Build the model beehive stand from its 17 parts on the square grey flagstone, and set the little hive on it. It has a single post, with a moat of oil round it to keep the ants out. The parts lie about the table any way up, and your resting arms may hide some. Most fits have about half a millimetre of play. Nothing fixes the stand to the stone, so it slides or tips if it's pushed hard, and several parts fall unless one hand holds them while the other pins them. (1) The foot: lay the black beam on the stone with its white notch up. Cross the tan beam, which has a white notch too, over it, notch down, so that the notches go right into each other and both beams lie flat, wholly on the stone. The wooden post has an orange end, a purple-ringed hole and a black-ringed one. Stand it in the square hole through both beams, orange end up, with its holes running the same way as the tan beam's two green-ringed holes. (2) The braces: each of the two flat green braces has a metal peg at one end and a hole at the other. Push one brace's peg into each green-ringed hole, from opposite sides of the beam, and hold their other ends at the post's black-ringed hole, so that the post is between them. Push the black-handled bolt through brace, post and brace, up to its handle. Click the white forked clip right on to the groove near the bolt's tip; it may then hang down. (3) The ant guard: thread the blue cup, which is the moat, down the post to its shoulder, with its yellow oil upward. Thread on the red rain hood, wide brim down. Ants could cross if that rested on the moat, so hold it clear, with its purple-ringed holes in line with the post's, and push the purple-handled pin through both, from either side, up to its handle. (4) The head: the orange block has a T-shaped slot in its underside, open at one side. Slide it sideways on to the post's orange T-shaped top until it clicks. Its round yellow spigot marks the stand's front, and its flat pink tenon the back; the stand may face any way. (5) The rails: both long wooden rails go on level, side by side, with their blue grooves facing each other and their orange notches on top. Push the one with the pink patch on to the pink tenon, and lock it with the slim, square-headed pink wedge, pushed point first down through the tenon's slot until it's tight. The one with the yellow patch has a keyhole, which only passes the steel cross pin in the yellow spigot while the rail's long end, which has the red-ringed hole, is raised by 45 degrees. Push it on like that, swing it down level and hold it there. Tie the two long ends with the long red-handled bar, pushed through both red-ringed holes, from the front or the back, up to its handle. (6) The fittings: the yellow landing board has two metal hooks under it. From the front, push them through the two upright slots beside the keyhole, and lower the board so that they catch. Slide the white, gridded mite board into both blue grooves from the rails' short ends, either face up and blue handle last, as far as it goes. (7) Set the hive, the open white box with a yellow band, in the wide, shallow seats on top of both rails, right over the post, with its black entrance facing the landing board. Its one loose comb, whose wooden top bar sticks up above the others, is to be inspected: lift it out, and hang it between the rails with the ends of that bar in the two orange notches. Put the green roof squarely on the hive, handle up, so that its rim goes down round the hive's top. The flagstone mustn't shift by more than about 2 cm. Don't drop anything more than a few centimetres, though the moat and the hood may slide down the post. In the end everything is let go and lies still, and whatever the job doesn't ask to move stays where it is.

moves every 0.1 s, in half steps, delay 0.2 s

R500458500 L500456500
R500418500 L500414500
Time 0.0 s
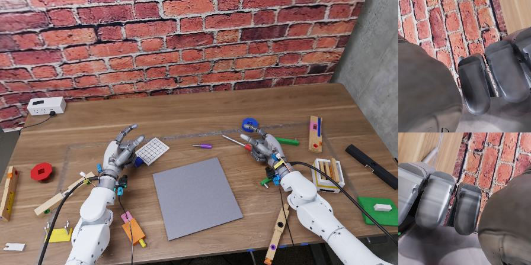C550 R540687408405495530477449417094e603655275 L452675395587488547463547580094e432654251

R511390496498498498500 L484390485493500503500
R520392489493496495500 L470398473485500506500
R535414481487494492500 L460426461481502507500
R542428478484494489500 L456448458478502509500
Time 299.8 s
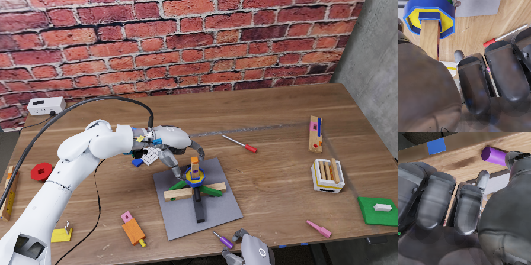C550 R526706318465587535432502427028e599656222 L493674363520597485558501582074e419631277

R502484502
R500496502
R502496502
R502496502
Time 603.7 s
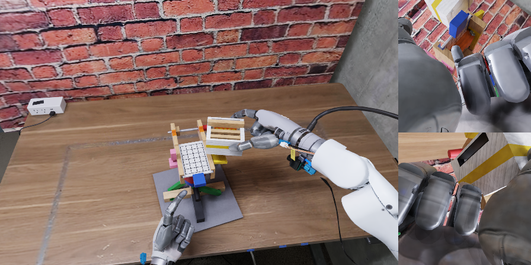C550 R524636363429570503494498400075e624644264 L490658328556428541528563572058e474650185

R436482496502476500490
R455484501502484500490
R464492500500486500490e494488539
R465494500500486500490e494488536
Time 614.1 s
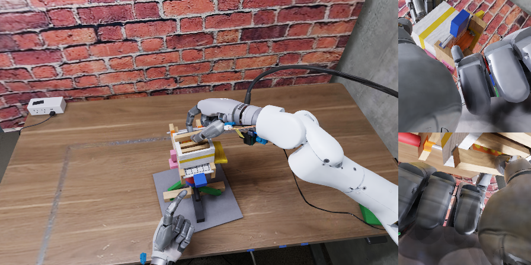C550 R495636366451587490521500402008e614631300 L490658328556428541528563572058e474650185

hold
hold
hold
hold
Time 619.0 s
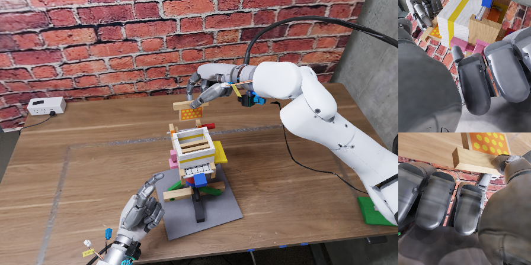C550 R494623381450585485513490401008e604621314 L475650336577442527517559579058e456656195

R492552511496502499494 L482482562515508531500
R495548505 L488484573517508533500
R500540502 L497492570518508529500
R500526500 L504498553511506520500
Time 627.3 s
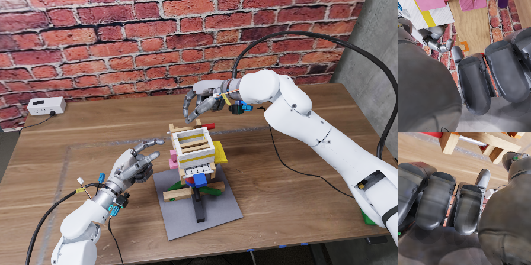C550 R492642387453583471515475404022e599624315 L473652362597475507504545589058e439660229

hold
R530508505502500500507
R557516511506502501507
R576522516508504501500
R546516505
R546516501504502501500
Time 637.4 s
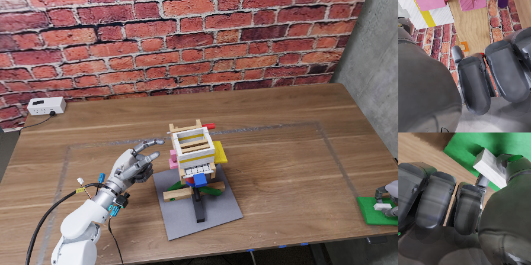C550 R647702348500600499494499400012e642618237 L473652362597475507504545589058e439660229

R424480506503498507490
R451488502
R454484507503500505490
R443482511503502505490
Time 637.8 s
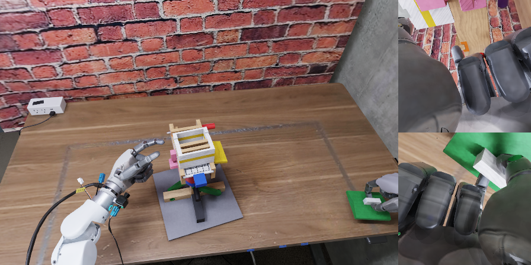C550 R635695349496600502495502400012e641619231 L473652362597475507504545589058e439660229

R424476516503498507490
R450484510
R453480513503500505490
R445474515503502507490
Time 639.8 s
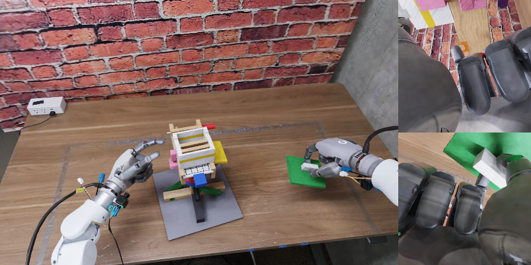C550 R580667363480598508492507401012e640624241 L473652362597475507504545589058e439660229

R399426510503496507490e498498573
R399428508503496507490
R396426505505494507490
R396426501505494505490
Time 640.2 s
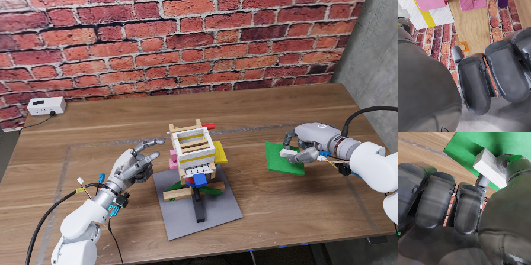C550 R562654365475597509493507401012e640623254 L473652362597475507504545589058e439660229

R399426498503492505490
R397426496504490503490
R398426494504490503490
R396428489502488500490
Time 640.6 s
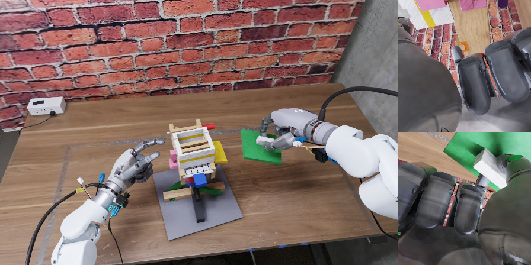C550 R543641366472595509496508400012e638618273 L473652362597475507504545589058e439660229

R407438487502486500490
R417448485502486498490
R428458484500488498490
R451472488500492498490
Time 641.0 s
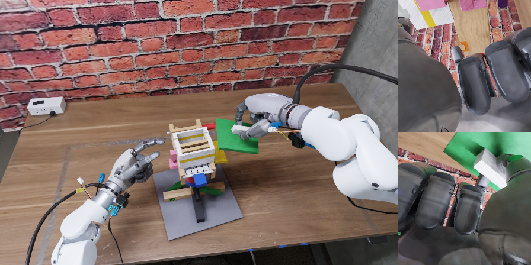C550 R526629364471595508502509400012e631614293 L473652362597475507504545589058e439660229

R453478490501492494490
R441478488500488490490
R426472482500484490490
R453480490499490494490
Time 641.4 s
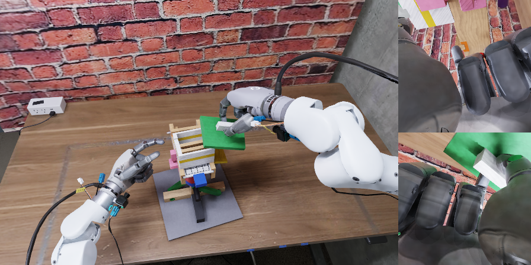C550 R515624362474596506509509401012e623610305 L473652362597475507504545589058e439660229

R456494495498490486490
R450502498498488477490
R452500496500488478490
R466508507499492482490e462444532
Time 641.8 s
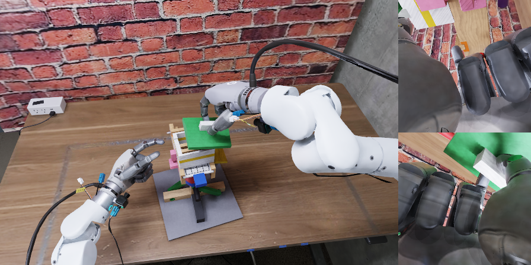C550 R505622360482598503517506402012e614604315 L473652362597475507504545589058e439660229

R476516512499496484490e472450524
R481514515500496486490
R484512512500496488490
R491510507499498492490
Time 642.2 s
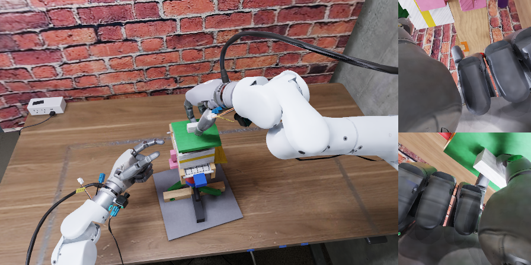C550 R498624361495600501523502403012e605594323 L473652362597475507504545589058e439660229

R493510503e495478503
R496512499e502480500
R500512502
R498514500
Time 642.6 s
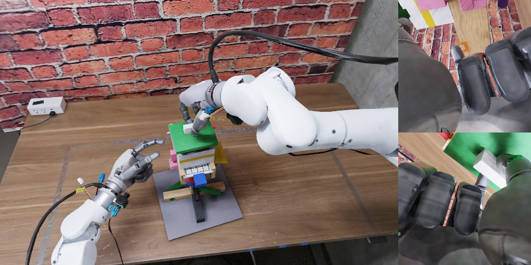C550 R497626362499600500524500403012e602591324 L473652362597475507504545589058e439660229

R498514498
R498510498
R498504498
hold
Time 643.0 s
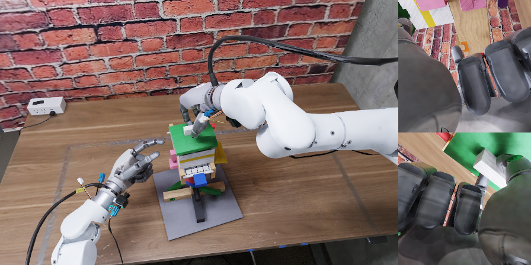C550 R497628362500600501524501403012e603591324 L473652362597475507504545589058e439660229

hold
R500500498502502500491
R502502498
R501508496
R500510498
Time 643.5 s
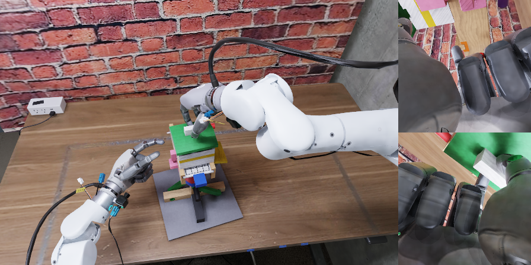C550 R497629363499600501523501403012e603591324 L473652362597475507504545589058e439660229

R500512498
R500512498
R500510498e500494500
R500508500e500492500
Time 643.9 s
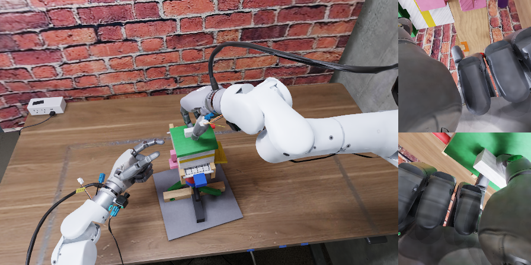C550 R497630362500600502523502403012e603592324 L473652362597475507504545589058e439660229

R500506500
R500506500
R500508498
R500508500
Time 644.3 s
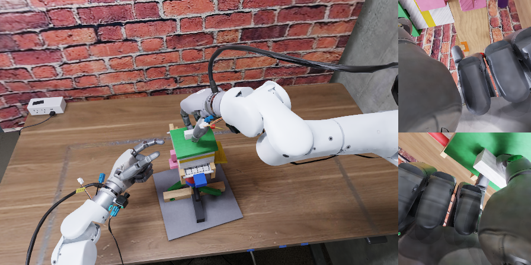C550 R497632362500600501523502403012e603591324 L473652362597475507504545589058e439660229

R500506500
hold
hold
hold
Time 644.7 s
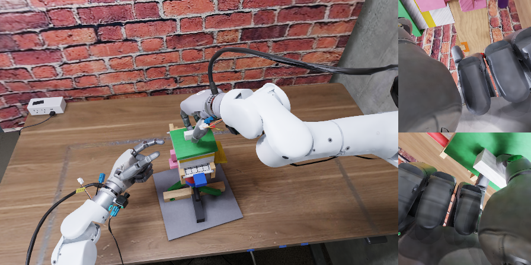C550 R497633362499600502523502403012e603592324 L473652362597475507504545589058e439660229

R500502498500500500519
R500502498500500500519
R500502498500500500514
hold
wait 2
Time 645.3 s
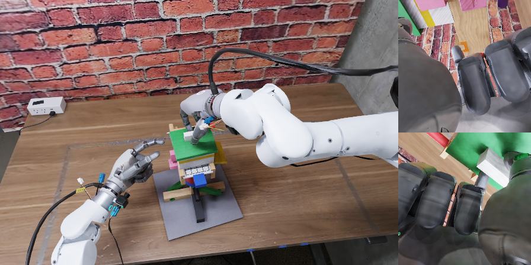C550 R497633363499600502523502403025e603592324 L473652362597475507504545589058e439660229

hold
R500482498
R500462498
R500442500
R497434504
R495458505
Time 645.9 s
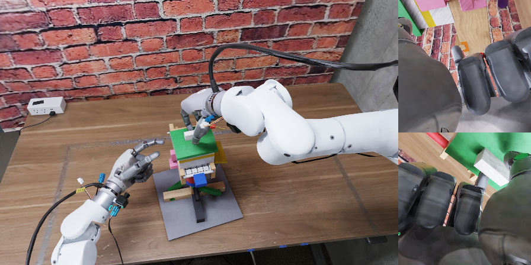C550 R497630362500600501523501403025e603590324 L473652362597475507504545589058e439660229

R495478505
R498492502
R498494500
R498494502
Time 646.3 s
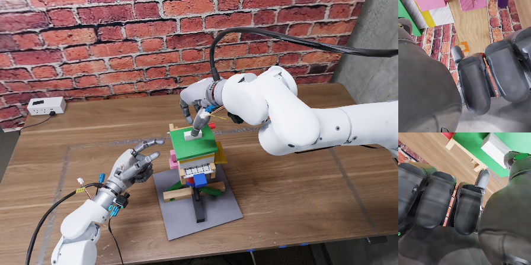C550 R497624362499600502523502403025e603586324 L473652362597475507504545589058e439660229

R498496502
R498496502
R498496500
R498496500
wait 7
L472488496500500500535
L451478492500500500535
L442474493502498502518
L466484495
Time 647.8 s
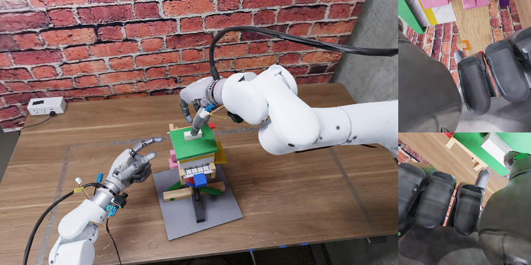C550 R497623362499600502523502403026e603586324 L471650361597475507505545589082e438660229

L475488494
L475490494
L470488495
L476490496
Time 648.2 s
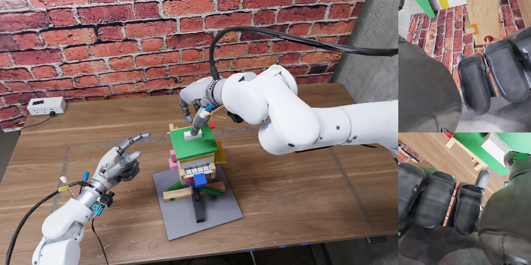C550 R497623362499600502523502403026e603586324 L463647360597476508504544590091e435658228

L480494497
L482494497
L484496497
L484496497
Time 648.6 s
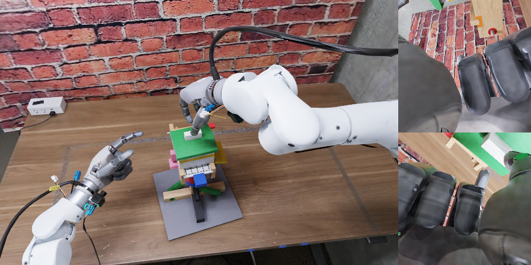C550 R497623362499600502523502403026e603586324 L459645360597476507504544590091e433657228

L484496497
L488498498
L494500499
hold
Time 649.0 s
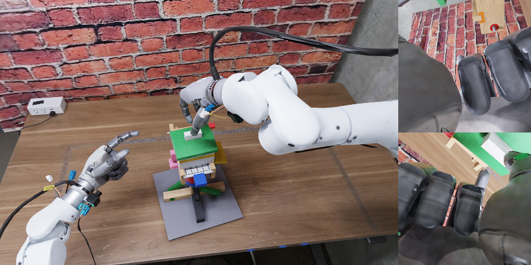C550 R497623362499600502523502403026e603586324 L457644359597476508504544590091e432657228

hold
hold
R528488504500500500540
R549478510498500502540
R556474515499500504540
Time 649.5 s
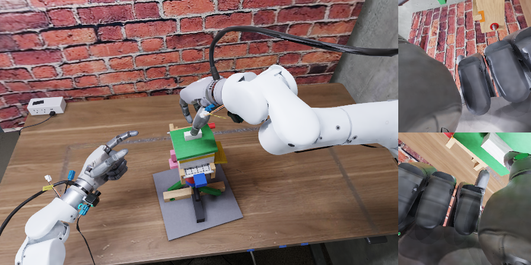C550 R498623362499600502524502403035e604586324 L456644359597476508504544590091e432657228

R531486507500500502530
R525490506500500500519e525486484
R526492502500500498506e525480484
R529484511
